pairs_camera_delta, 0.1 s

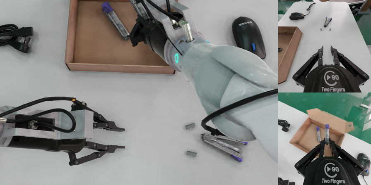R 12 -157 815, -25 -38 89, 91 -40 9, 16. L -42 95 804, 77 16 61, 0 97 -25, 32. Camera 847, -1 -25 -97

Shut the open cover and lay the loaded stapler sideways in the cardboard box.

R: position x=-2 y=+8 z=+25 rotation rx=-0.1 ry=-0.2 rz=-0.3 grip=-16 | L: position x=+0 y=+0 z=+0 rotation rx=+0.0 ry=-0.1 rz=+0.0 grip=-1
